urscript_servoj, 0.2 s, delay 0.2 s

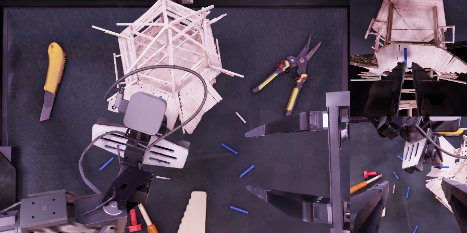R joints -27 -28 25 37 45 -41, 98 -100 350, -3 85 -52, 100 -1 -7, 56. L joints 4 11 10 49 62 -92, 169 37 168, 66 -18 -73, 28 96 2, 8. Camera 146 -8 698, 2 1 -100, -1 -100 -1
servoj([-0.4732, -0.4916, 0.4289, 0.6438, 0.7821, -0.7085]) # right
rq_move(4) # right
servoj([0.0691, 0.1951, 0.1773, 0.8472, 1.0800, -1.6098]) # left
rq_move(220) # left

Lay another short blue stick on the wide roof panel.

rq_move(1) # right
servoj([-0.0414, -0.0023, 0.3306, 0.6783, 1.0011, -1.3543]) # left
rq_move(121) # left
